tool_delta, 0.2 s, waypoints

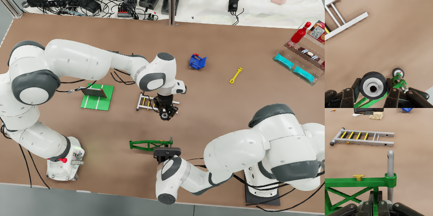R 29 1091 235, 3 71 71, 100 0 -3, 9. L 21 997 379, 1 93 -37, 77 -25 -59, 48. Camera 1162, 1 92 39, 100 -1 0

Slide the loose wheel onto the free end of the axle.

R498502502500499500492 L465565509495490463459
